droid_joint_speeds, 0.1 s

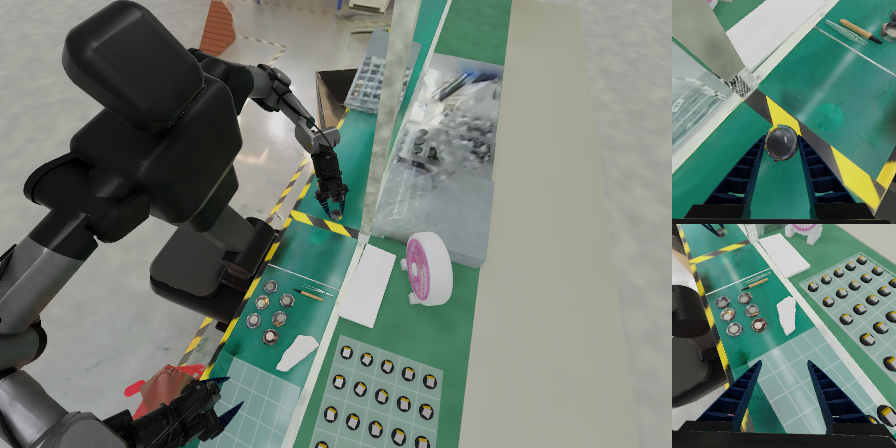R joints 17 -78 -5 -80 53 -65 -6, 284 -436 145, 32 56 -77, 87 -50 0, 65. L joints 0 54 -21 -115 -121 -49 -64, 321 205 57, 37 -44 -82, -77 -64 0, 44. Camera 526 -336 962, -18 47 -86, 94 35 0

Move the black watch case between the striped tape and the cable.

[0.00, 0.00, 0.00, 0.00, 0.00, 0.00, 0.00, 0.34, 0.05, -0.24, -0.27, -0.43, -0.30, -0.28, 0.18, 1.00]
